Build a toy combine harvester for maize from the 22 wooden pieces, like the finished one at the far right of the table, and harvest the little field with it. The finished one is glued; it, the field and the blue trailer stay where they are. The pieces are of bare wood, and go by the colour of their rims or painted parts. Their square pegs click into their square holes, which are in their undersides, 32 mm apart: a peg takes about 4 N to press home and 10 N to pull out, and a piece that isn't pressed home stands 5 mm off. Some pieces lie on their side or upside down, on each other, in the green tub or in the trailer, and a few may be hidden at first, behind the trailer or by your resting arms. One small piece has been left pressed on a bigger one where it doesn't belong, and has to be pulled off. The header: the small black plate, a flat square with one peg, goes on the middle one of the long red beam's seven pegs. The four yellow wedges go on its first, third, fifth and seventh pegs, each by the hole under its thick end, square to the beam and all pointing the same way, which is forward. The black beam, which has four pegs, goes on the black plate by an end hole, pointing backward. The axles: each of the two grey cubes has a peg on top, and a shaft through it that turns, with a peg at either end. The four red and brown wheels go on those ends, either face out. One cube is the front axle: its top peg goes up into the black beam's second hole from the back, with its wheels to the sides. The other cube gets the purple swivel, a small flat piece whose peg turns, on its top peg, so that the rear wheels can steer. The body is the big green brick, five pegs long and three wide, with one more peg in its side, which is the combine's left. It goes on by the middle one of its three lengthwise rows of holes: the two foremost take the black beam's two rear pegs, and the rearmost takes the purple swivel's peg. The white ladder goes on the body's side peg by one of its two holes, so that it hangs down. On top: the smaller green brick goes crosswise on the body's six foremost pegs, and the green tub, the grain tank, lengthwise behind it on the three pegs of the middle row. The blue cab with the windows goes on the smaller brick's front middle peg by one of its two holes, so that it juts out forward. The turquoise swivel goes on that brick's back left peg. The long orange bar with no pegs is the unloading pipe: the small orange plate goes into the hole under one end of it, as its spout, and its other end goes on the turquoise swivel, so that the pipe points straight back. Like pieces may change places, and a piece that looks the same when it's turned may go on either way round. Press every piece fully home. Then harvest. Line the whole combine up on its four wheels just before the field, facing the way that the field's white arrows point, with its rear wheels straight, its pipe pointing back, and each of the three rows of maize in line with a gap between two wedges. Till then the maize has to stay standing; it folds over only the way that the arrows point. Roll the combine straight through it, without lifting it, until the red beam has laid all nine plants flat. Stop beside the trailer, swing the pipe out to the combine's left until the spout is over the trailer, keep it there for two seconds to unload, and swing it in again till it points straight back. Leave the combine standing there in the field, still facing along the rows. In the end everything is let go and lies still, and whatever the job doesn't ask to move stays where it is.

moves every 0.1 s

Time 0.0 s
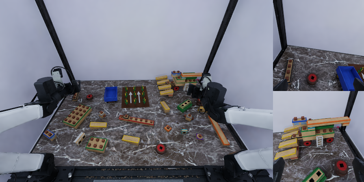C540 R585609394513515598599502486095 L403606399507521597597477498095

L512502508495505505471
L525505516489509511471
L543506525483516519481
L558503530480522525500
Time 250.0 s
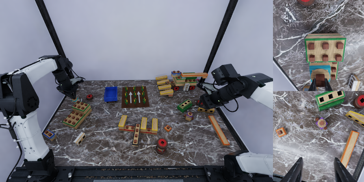C540 R579615359489589545596498528043 L400629390504600504593498464012

R502504490492501499500 L484523500495501504490
R502503492493501499500 L488519501496501504490
R502503493494501500500 L490517502496501504490
R501503494495500500500 L493517501496502504490
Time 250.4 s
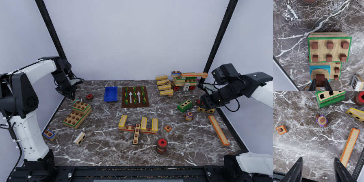C540 R580614357489590543596499527043 L398631390503600504593499464012

R501504495496500500500 L493516500496502504490
R501503497497500500500 L493516500496501504490
L493515500495501504490
L494513500496501503490
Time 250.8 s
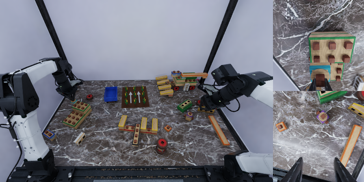C540 R580615356489591539596500527043 L397633390501600502593500463012

L496509500497501502490
L498503500
L499499500
hold
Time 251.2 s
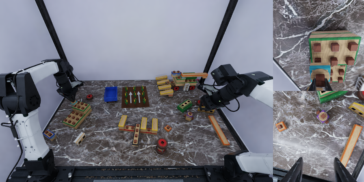C540 R580616356489592539596500527043 L396635390500600500593500462012

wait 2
L499501500
L499504500
L498507501501500500490
L498509501
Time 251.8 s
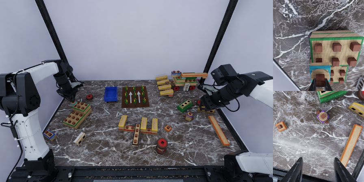C540 R580616356489592539596500527043 L396637390500600500593500463012

L498506502
L499502502
L500500502
hold
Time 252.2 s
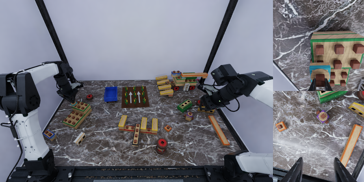C540 R580616356489592539596500527043 L395638390500600500593500463012

hold
hold
L501501500
L500503500
L500502500
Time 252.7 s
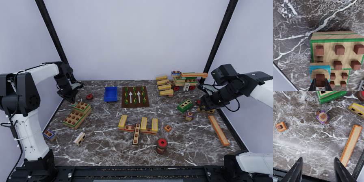C540 R580615356489591539596500527043 L395639390500600500593500463012

hold
hold
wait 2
L500501500
L501502500
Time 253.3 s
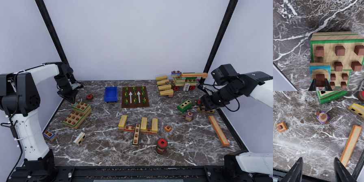C540 R580615356489591539596500527043 L395639390500600500593500462012

hold
hold
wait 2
L500501500
L500502500
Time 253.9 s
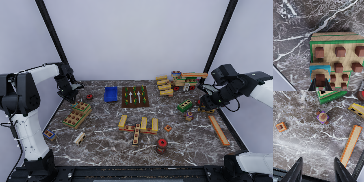C540 R580615356489591539596500527043 L395640390500600501593500462012

L501503500501500499490
L501503500
L500506498500500499490
L500510496498500500490
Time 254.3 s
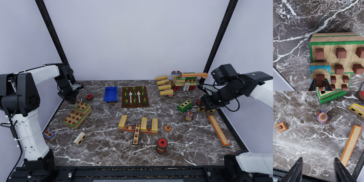C540 R580615356489591539596500527043 L395641390500600501593500462012

L500514495496500500490
L500517493495500500490
L500515493495500500490
L500515493495500500490
L500515493495500500490
L500515493495500500490
L500505497498500500490
L500494500501500500490
L500495500
L500495500
L500495500
L500495500
L500495500
L500495500
L500495500
L500495501
L500495501
L500495502
L500495502
L500495502
L500496502
L500496502
L500496502
L500496502
L500497502
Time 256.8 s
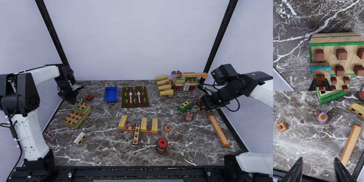C540 R580615356489591539596500527043 L395641390500600501593501462012

L500497501
L500498501
L500498501
hold
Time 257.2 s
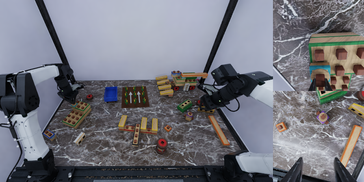C540 R580615356489591539596500527043 L395641390500600502593501462012

hold
hold
hold
L500503500499500499522
L501505500499500499522
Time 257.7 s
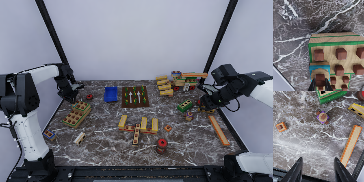C540 R580615356489591539596500527043 L395640391500600503593502462022

L501505499499500499520
L501508498
L500491497
L501473496
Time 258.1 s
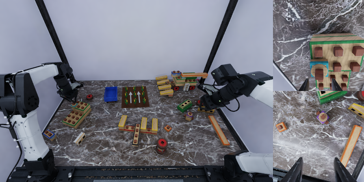C540 R580615356489591539596500527043 L395637392500600505593502462033

L488471476495502501500
L475479454492503503500
L465501428486505504500
L462516418483506505500
